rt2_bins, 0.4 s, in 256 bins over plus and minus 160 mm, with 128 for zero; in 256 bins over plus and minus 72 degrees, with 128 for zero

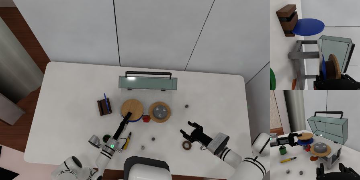R 320 -226 151, 64 64 -43, 71 -71 0, 50. L 384 53 128, 87 -50 0, 0 0 100, 43. Camera 35 32 1284, 39 -1 -92, 0 -100 1

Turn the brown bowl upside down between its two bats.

0 128 128 128 128 128 128 52 128 128 134 128 128 128 90
